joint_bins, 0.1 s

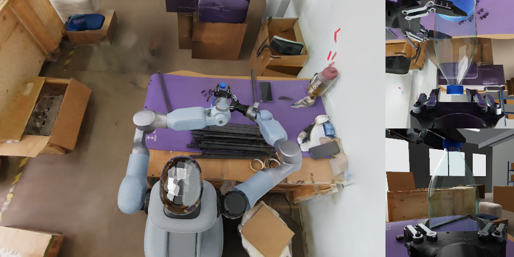R joints -149 -37 89 63 105 28 -58, 652 -186 172, 42 91 0, 91 -42 0, 88. L joints -37 -91 53 -83 64 -12 80, 652 -192 308, 92 -13 -37, 14 99 0, 49. Camera -109 -27 1234, 45 0 -89, 4 -100 2

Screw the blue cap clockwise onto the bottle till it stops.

128 128 128 128 128 128 128 114 128 128 128 127 128 129 128 16
